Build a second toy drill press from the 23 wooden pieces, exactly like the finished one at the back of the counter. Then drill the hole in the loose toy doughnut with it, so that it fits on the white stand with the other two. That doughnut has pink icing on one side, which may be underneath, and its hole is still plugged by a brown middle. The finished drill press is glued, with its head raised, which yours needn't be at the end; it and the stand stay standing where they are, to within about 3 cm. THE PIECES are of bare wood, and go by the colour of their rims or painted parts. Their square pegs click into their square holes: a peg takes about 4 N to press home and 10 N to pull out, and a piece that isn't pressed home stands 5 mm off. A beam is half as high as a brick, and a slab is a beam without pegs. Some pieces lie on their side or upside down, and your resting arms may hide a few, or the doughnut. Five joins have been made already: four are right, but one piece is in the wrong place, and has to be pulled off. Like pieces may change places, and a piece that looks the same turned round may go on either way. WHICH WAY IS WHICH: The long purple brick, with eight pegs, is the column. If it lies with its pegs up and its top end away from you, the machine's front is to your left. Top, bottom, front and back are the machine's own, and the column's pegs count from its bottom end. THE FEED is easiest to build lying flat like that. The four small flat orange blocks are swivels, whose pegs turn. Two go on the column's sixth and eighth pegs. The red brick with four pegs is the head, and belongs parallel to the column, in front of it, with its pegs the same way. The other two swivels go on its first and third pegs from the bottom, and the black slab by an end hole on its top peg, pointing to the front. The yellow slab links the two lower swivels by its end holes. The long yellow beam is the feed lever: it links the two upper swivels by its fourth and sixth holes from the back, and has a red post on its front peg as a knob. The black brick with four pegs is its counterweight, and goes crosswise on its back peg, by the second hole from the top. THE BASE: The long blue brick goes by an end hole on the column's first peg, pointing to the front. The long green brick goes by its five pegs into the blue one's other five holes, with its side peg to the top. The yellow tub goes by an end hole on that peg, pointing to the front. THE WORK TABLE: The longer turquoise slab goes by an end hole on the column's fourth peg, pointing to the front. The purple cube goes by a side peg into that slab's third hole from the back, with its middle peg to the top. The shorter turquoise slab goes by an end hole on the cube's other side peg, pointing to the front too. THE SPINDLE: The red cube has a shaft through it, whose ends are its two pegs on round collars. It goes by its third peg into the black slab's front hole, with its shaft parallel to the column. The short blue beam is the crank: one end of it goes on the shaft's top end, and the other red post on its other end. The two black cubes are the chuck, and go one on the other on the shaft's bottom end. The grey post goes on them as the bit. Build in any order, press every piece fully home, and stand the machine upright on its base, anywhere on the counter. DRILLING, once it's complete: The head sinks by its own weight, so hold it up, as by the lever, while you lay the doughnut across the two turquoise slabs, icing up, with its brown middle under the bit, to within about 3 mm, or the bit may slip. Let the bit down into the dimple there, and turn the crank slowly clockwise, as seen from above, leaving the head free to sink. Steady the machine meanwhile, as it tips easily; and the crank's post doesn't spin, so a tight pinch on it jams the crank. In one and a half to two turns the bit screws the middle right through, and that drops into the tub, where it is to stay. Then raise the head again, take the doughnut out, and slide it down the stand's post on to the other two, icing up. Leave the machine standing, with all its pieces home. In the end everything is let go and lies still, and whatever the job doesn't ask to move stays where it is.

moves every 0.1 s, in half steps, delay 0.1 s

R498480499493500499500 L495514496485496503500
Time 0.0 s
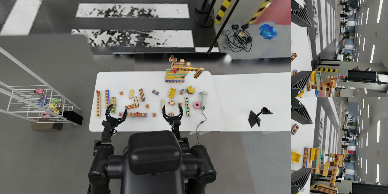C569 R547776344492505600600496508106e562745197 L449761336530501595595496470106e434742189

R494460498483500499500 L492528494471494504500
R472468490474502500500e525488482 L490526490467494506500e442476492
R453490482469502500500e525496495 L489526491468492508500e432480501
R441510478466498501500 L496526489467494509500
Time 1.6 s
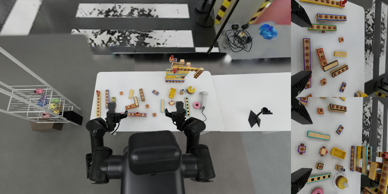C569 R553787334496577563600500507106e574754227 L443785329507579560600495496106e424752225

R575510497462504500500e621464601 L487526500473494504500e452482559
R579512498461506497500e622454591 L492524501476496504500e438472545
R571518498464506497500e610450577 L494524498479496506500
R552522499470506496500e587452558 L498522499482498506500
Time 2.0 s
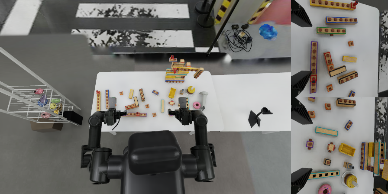C569 R560789333497588547600501506106e590750240 L441790329502589545600497501106e415748236

R528520500483502496500 L501516498485498503500e453470529
R507512498490498500500 L497510500492498501500e449468515
R503512500e532478508 L497510497496500502500
R502514501e536476503 L500514497496500502500
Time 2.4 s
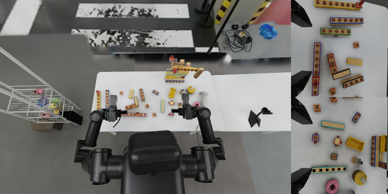C569 R566793333498593536600500504106e600744248 L441793329500593538600499503106e407744241

R503516497497500497500 L500516500496500502500e473480511
R498516496 L497514500496500502500e464472512
R498512499497500500500e525480507 L496512499495500503500
R498506499e528478507 L501506498
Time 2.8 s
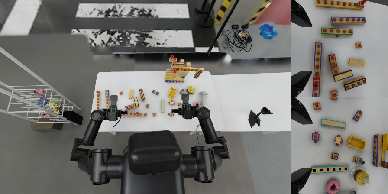C569 R566795333499594535600500503106e605741248 L441795328499594535600500503106e403741243

R504502498 Le490492502
R497502497 Le490492500
hold
hold
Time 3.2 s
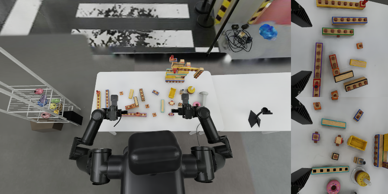C569 R566796333499594535600500503106e607738249 L441796328498594534600500504106e402740244

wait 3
R487508516502494501500 L499510520503498500500
R473514533504486501500 L496518540507496501500
R463520545506480502460e497490542 L494526555507494501460
R458522551506478505460e501484547 L495530560507494501460e507498529
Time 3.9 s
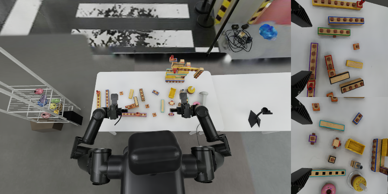C569 R562798337495593536599501510105e606739252 L440798334497593537600501506105e404740246

R469520544506482502460 L495524553507496501460e503496525
R466520545506482502461 L493524553507496501462
R458524551506480502478 L495528560507494501478
R460522550506480502489e495480547 L496528559507494501488
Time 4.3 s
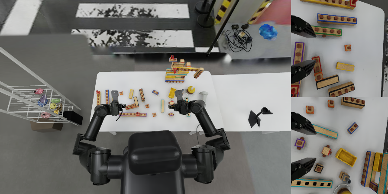C569 R555803347488591540597502525059e605736260 L439804346495590543600501509058e406741251

R458522548506478502500e498476547 L496528559510494500495
R466524552507478501500 L494530562509494502500
R464522548506480502500 L497530557507494501500
R461522548506480502500 L498528560507494501500
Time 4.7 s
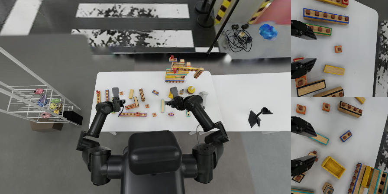C569 R547808357479588542592503539052e603733269 L438809359493587548599501513050e410741257

R458526551506478502500 L494532562507494501500
R461524548506480502500 L496530559507494501500
R462526549506480502500 L494530552507494501500
R461528551507478503500 L495530550507494501500
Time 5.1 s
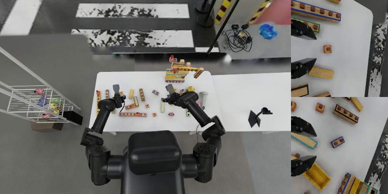C569 R539813368471586542585503553052e599730277 L436815371490584553598500518050e415741263

R464526548507480501500 L495530545506494502500
R467528543506482499500 L497526536504496501500
R469526542506484502500 L497524526504498501500
R477524535504486501500 L494522521
